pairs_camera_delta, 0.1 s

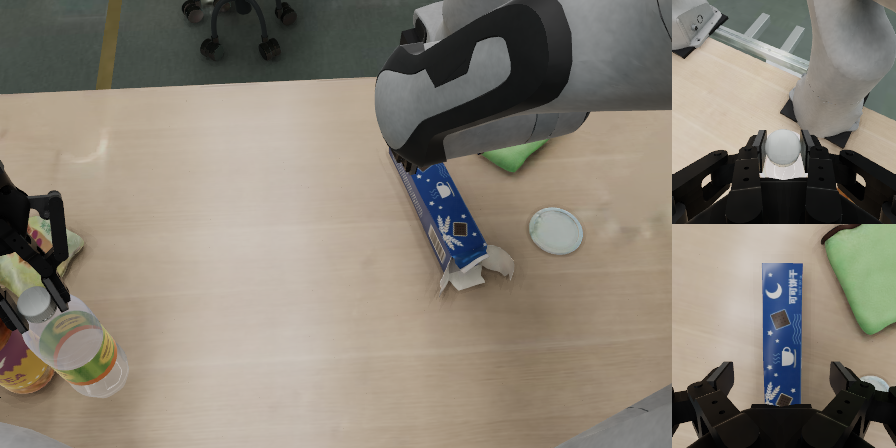R 134 -84 822, -2 43 90, 94 -29 16, 85. L -273 71 601, 33 84 44, -85 47 -26, 30. Camera 805, 0 -48 -88

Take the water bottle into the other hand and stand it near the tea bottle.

R: position x=+0 y=+24 z=+36 rotation rx=+3.3 ry=-1.2 rz=+0.6 grip=+1 | L: position x=+1 y=+8 z=+14 rotation rx=-0.1 ry=+0.0 rz=+0.0 grip=-30
